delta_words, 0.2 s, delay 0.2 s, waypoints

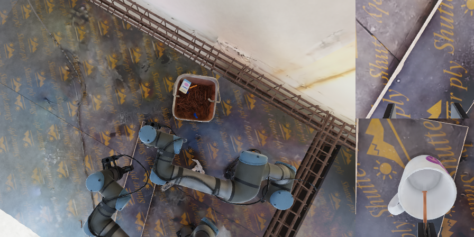R -140 1071 -58, -2 98 -17, 99 0 -10, 4. L -299 1069 -201, 16 99 2, 94 -15 30, 60. Camera 1281, 0 100 9, 100 0 0

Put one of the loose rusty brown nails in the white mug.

R left 1 down 43 away 3 tipaway 0 close 4 L left 1 up 1 tipaway 0 open 1
